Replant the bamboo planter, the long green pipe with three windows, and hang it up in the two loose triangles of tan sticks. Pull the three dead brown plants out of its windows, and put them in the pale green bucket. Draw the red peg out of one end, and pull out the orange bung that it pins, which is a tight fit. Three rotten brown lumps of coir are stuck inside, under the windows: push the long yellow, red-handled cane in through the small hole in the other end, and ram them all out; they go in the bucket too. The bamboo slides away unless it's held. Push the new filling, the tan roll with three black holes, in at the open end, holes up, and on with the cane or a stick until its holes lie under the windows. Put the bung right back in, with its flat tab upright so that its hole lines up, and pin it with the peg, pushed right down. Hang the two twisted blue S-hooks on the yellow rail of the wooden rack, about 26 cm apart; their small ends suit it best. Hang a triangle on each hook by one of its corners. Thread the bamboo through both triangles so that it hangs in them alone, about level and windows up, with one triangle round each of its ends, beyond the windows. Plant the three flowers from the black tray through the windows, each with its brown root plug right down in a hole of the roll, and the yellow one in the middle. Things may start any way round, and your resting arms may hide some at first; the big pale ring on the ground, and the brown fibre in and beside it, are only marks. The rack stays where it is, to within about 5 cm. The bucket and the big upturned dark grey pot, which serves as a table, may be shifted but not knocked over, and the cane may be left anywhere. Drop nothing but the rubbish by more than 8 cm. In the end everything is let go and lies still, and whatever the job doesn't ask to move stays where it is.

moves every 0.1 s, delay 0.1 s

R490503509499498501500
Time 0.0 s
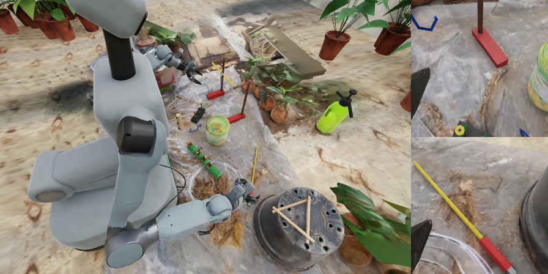C553 R563728337564557551560503420102e433662266 L495693514579561496495499400102e370666457

R481506519497496502500
R465511534495492503488
R455512544494489504488
R449514549494488505484
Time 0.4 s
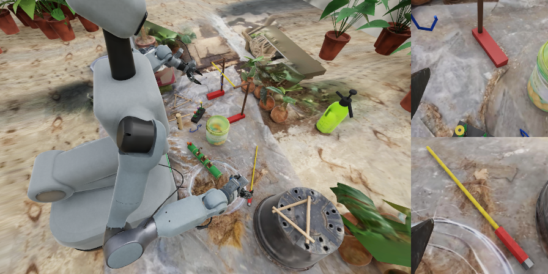C553 R553732346559562552566501425096e432662265 L495693514579561496495499400101e370666457

R451512549493488504490
R450513549493489504486
R451511550494489504490
R451512551495488505486e515509504
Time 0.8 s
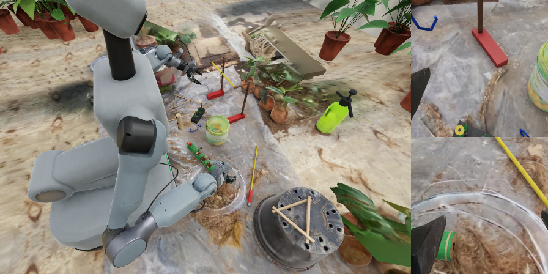C553 R533739364546572552577498436079e433663266 L495693514579561496495499400101e370666457

R452512550494488504491e519512507
R452513548493488504486
R450512551494489505491
R452512550494489504486
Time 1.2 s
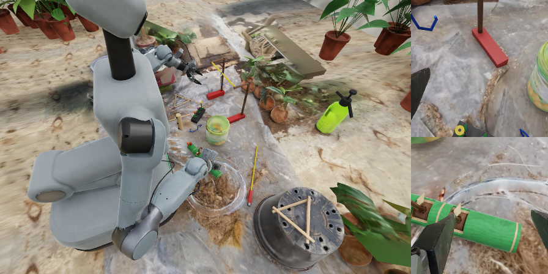C553 R513744384532579552586499449063e443667270 L495693514579561496495499400101e370666457

R449519541490486503490e630495516
R446520542490485503487e607501540
R453518540491486502492e583505555
R468511532494489501492
